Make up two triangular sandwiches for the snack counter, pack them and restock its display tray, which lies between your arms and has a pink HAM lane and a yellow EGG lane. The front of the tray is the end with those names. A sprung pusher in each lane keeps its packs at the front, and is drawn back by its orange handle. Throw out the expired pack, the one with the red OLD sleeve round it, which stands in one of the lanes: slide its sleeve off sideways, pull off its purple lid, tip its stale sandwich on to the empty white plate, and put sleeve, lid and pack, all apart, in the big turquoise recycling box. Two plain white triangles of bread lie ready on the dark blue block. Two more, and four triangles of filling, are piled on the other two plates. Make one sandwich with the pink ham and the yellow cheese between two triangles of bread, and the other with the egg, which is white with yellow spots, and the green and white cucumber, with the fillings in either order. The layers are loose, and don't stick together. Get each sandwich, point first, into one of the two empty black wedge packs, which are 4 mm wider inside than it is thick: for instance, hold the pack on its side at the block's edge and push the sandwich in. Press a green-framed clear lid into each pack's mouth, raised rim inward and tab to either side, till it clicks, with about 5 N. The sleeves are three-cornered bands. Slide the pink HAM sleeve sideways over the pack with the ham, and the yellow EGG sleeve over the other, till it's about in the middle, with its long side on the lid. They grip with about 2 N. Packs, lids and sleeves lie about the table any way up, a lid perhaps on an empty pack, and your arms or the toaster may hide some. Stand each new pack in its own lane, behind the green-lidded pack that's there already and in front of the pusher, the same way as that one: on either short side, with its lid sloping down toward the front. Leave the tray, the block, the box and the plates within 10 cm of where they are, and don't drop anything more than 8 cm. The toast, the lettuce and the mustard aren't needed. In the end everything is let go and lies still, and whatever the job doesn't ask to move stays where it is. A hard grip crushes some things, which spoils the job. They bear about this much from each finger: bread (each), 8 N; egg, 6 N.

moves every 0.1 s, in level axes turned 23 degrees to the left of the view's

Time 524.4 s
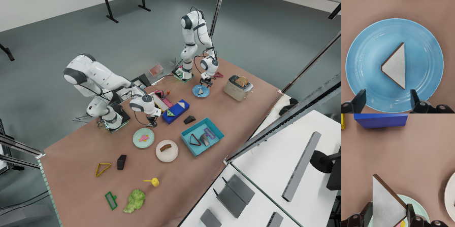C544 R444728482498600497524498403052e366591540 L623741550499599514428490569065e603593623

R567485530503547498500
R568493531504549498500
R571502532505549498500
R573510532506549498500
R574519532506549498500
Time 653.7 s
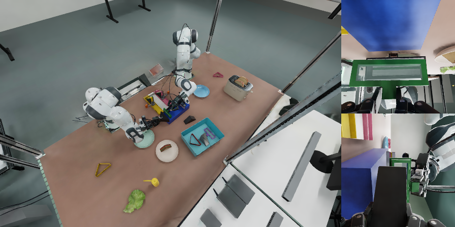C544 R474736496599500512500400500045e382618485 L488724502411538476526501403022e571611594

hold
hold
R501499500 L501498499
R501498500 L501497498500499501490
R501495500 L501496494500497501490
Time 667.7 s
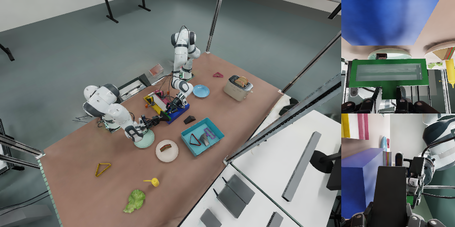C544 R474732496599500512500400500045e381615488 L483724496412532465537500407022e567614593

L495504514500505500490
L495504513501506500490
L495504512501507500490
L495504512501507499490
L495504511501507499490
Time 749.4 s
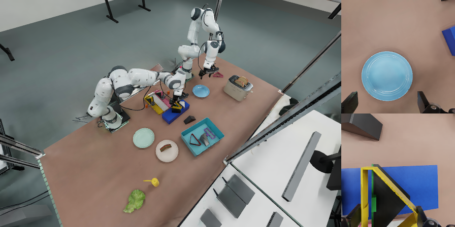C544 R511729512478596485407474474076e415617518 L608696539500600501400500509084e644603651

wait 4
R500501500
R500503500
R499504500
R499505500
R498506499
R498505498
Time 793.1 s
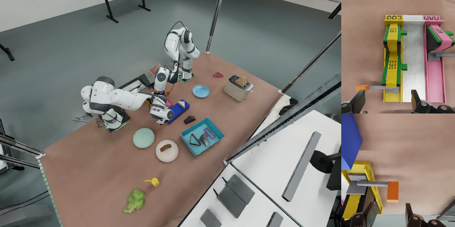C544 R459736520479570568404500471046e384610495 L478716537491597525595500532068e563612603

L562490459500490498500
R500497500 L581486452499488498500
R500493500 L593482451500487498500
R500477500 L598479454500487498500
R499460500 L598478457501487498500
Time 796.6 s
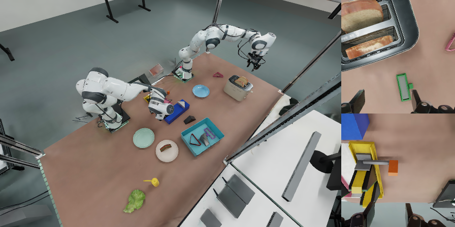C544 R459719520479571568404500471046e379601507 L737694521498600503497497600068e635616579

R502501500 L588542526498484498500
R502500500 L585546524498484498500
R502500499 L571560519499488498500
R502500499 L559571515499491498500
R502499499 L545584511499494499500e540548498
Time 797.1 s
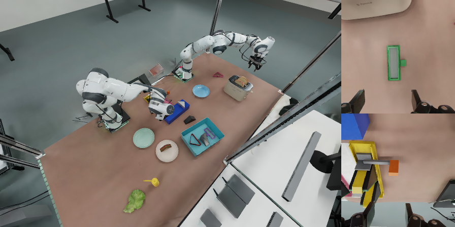C544 R459719520480570568404500471046e379602506 L765716532500600501481499598068e655633577

R502499499 L536591509499497499500e536548500
L527581507
L523568508
L517540505
L512519500
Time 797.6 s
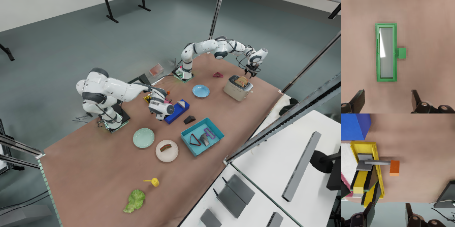C544 R459719520480571568404500471046e380602506 L773747536500600502480498598068e665648576

L507502497
L504494495e504498505
L503492496e503495505
L502493498
L502492502
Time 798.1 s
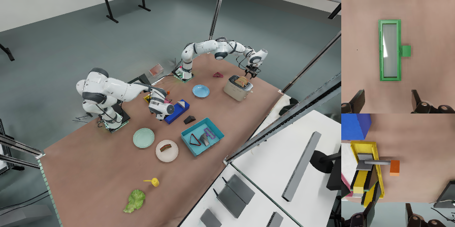C544 R459719520480571568404500471046e380602506 L775748535500600500480500598068e666650577

L501492503
L500492502
L498494501
L497496501
L497499501
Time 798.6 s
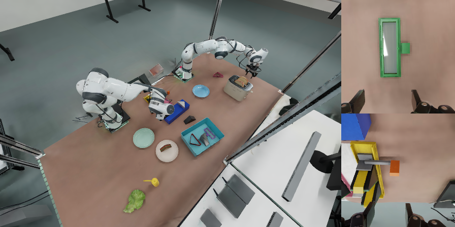C544 R459719520480571568404500471046e380602506 L776746535501600500481500598068e667649578

L496501502
L496502502
L497501502
L497500502
L498499501
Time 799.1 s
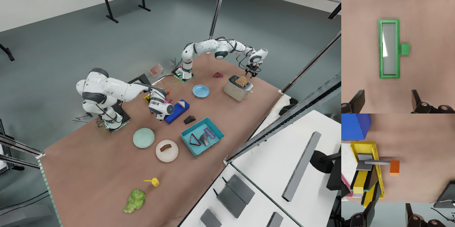C544 R459719520480571568404500471046e380602506 L775746535500600500479500598068e667649578

hold
hold
hold
hold
hold
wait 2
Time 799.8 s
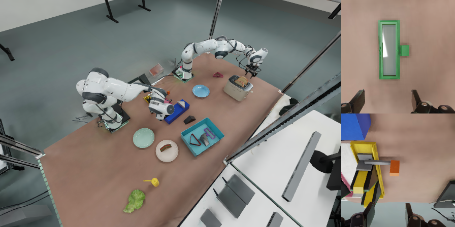C544 R459719520480571568404500471046e380602506 L774746535500600500479500598068e666648578

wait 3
L498505500
L495509499
L490520496
L485528494
L485534493
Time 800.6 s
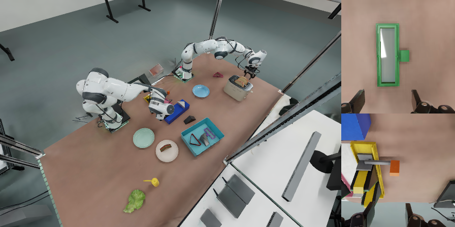C544 R459719520480571568404500471046e380602506 L771751535500600501480499598068e665648576

L487538493e500504498
L493532494e505506502
L499525497
L504514499
L508506501
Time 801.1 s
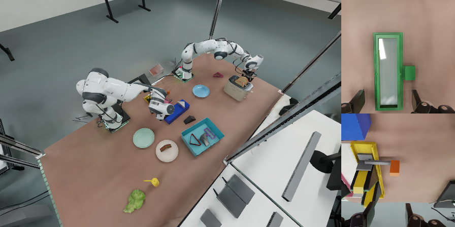C544 R459719520480571568404500471046e380602506 L767760533500600501480499598068e664649575

L508503501
L508503500
L507503499
L507503499
L507503499499501499460
L506502499499501500460
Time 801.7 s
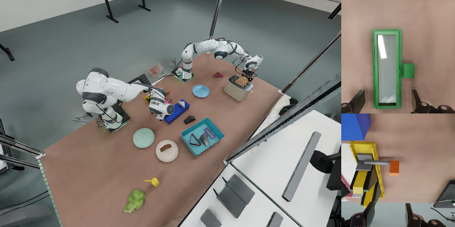C544 R459719520479571568404500471046e380602506 L768761534500600500479500598060e665649576

L505501498500501500460
L504501498500501500460
L502502499500501500464
L500504500501501501464
L499503500501501500464
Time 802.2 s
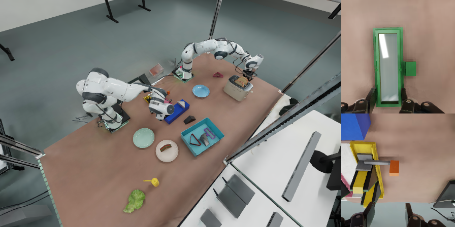C544 R459719520479571568404500471046e380602506 L769761533501600500480500598036e666650576

L499502500
L499502501e502500502
L499502501e502500502
L499502501
L498503502
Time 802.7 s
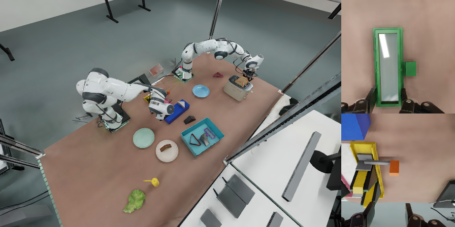C544 R459719520479571568404500471046e380602506 L769761533501600501481500598036e666650577

L498503502
L498502502
L498502502
L498502502
L498502502
L498502502
L498502502
L498502502
L498502502
L498502502
L498502502
L498502502
L498502502
L498502502
L498502502
L498502502
R503497497503505502500 L498496502
R507494495505510503500 L498490502
R515488488510521505500 L498473501
R523481484515531506500 L497457501500498501490
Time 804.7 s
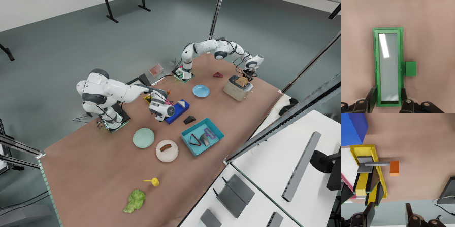C544 R460718518481569569403497477046e379603505 L769760533501600501481499598036e666650577

R531475481520540507500 L496430499499496501490
R534471477523545508500 L495408498499494501490e487452515
R535469475523547508500 L493389497499493501490e483446517
R536468475523547509500 L489380495499491501490
R536469474522547509500 L480381491498489501490
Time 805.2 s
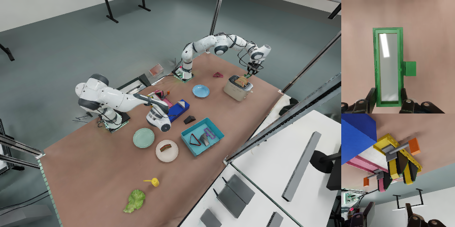C544 R473708509520547586407482531046e374605499 L769729532500600502475499597036e662637581

R535471474521547510500 L473387489498487500490
R533476474519548511500 L457398482499484500490
R530479474518549512500e497474547 L443406476500481500490
R525483476515546513500 L427420473500479500490
R519486478512543515500 L417431473500478500490
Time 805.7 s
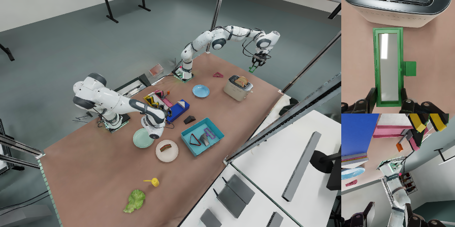C544 R488695499561524576437456565046e371603502 L756694523502600502454499589036e651622584

R511493483506534514500 L403452478499477501490
R504499486502526512500 L393468482498476502490
R497505490499518510500 L385483486497475503490
R494508491497513507500 L382491488496475502490
R493510491497510505500 L380495489496475502490
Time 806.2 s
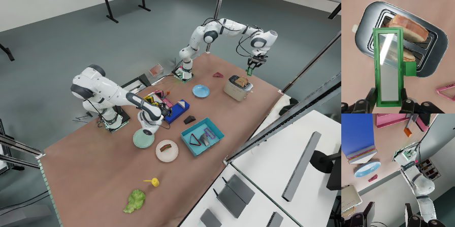C544 R492692497573525564456446572046e373597514 L721683512503600505429499570036e631607589

R494510491497509503500 L379497489496475502490
R494509491497508503500 L380498490495476502490
R495508491497508503500 L381499491495477502490
R495506494496506502500 L382502492495477502490
R496503496496504501500 L382504493495477502490
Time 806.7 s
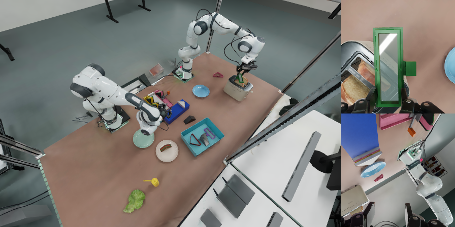C544 R491694495576527559462445574046e373596516 L680684504502600505410500544036e619597603

R498501499496502501500 L384505493495478502490
R499499500496500500500 L385505493495478502490
L388505496496478504490
R501498500 L390505499497478505490
R502499499 L393506505499480511490
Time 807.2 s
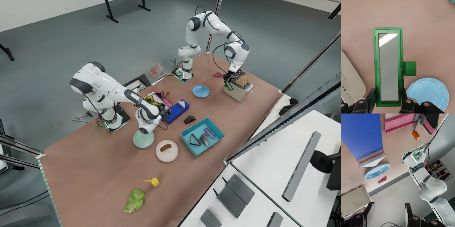C544 R490694495576531557463448577046e374595521 L639687499500600505401500516036e613595611

L394506510501480517490
L394506515502481523490
L396505519503481527490
L396503522504482528490
L395502523504482529490
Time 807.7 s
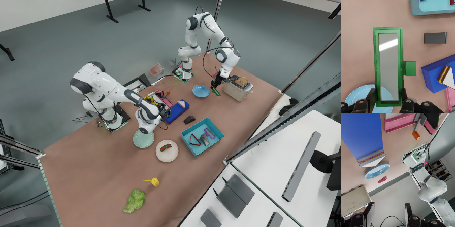C544 R490694495576531557463448577046e374595521 L602692501474596507404474492036e610594612

L395501523504481529490
L395501522504481529490
R502499499 L396501522504480528490
R501499498 L397501522504480528490e503496520
R501498498 L399500522504480527490e502497518
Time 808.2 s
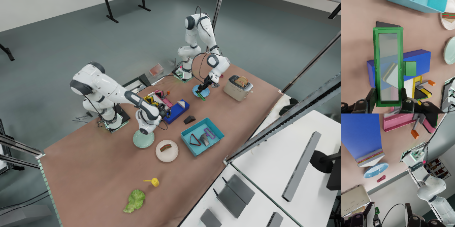C544 R490694495576529558462447576046e373595519 L563696505442581505422446470036e608594613

R501498498 L400500523505480527490
R501498499 L402499523506480528490
L405500522506480528490
L409502519505480527490
R499501502 L410506516505481526490
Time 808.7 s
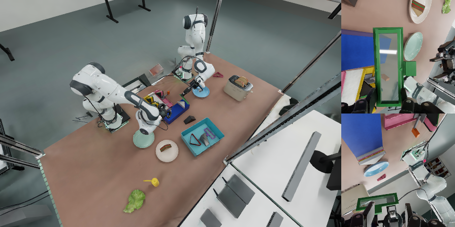C544 R491694495577528557462448576046e373596518 L524696511417556494455427449036e603594613

R499501502 L417509513504482523490
R499501502 L424511510504484520490
R499501502 L445509506503487514490
R499501502 L464506502502490510490
R499501501 L484500496500493505490
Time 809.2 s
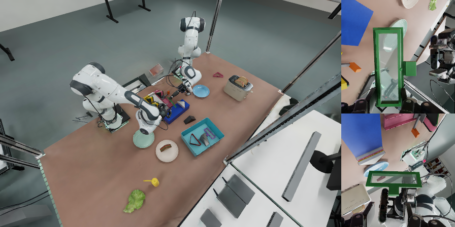C544 R491694495577528558462448576046e373596518 L499700517409537484480424439036e594597608

R498501501 L496496493498494503490
R498501500 L501494494497496502490
R498501500 L502495496497496501490
R498501500 L502496496498496501490
R498501500 L502496497498496501490
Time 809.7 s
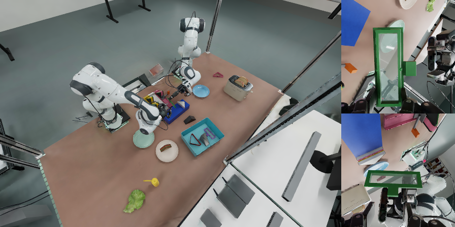C544 R491694495577528558462448576046e373596518 L498700515408536482482423438036e593597607

R499501501 L502497498498497501490
R499501501 L502498501
R499501501 L502498502
L502499503
L502499504
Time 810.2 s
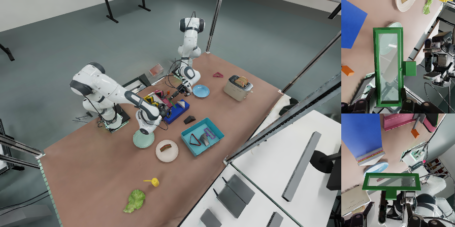C544 R491694495576529558462447576046e373596518 L498700514409535479484422439036e593597607

L502499504
L502498503
L502497502
L501496502
L501497502
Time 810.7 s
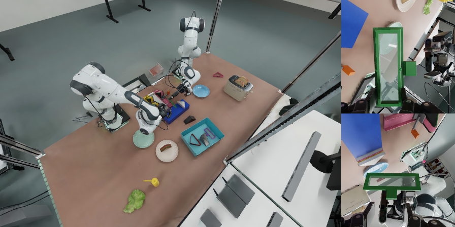C544 R490694495576529558462447576046e373596518 L498700515409535479484422439036e593597608

L500498501
hold
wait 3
R504502504
R509504507
R519507514
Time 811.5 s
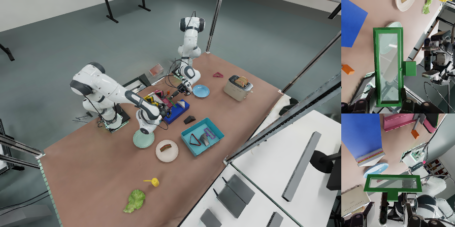C544 R491695496576530558462448576046e374596519 L498699515408534479484422439036e594596608

R527510520499500501500
R530509521
R531507519
R526502511503501496500
R522498504504502495500
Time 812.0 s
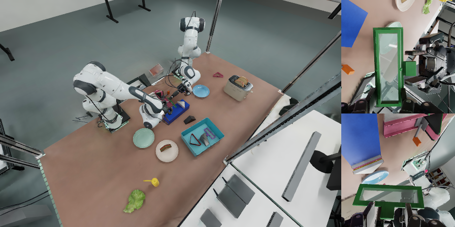C544 R497699504572537559462450578046e376596519 L498699515408534479484422439036e594596608

R517496498505503495500
R515496496505503495500
R513496497505503495500
R513496498505503495500
R512496498505503495500
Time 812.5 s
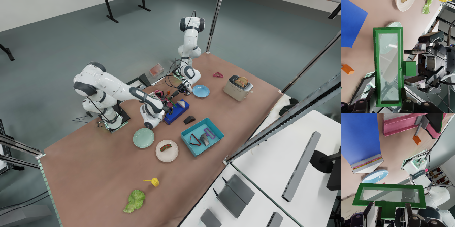C544 R498699503573536559462450578046e376596518 L498699515408534479484422439036e594596608

R512495498504503495500
R511496498504502495460
R508497499503501496460
R504499499502501497460
R501499498501501498471
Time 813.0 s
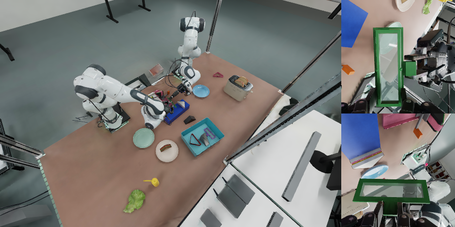C544 R501698503575531558462448577022e375598513 L498699515409535479484422439036e594596608

R500499500500500499478
R499498500500500500478
R499498500500500500478
R499498500
R499498500
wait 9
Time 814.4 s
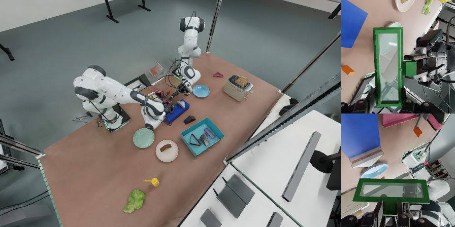C544 R501698503576530558462448577022e375598512 L498699515409535479484422439036e594597608

hold
L500501501500501500524
L500501501500501500524
L500501501500501500524
L501502500500500499518
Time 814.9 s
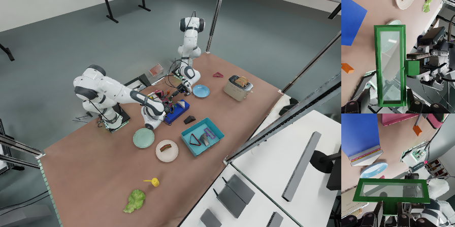C544 R501697503576529558461448576022e375598512 L497699516408534480484422439057e593597608

R499503501 L503502498500499499506
R498504501 L504500497
R498504501 L505499497
R498504501 L505499497
R498504501 L505499497
R498504501 L504499498
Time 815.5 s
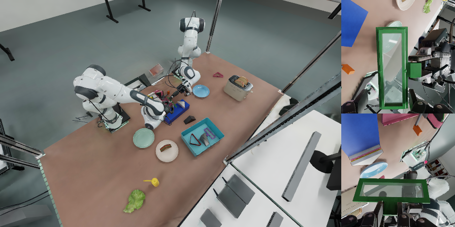C544 R501697503576529558461448576022e375598513 L498700515408534480484422439060e593597608

R498504501 L503499500
R498504501 L501498501
R499504501 L501498502
R499503501 L500498502
R499503500 L505496503
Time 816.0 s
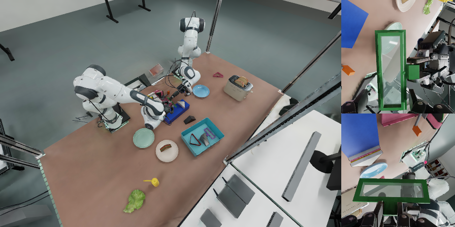C544 R501697503576529558461448576022e375598513 L498700515409535479484422439060e593597608

R500502500 L510494504
L524489507
L537484511
L549479516
L556474520502500501500
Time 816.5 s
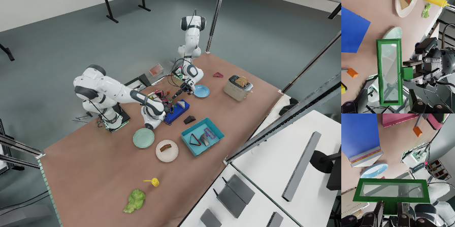C544 R501698503576530558462448577022e375598513 L508697514410537479482422440060e598595611

L554476514506497498510
L549480507510494495510
L539491489517487488510
L531501474522483481500
L523509461525479477500
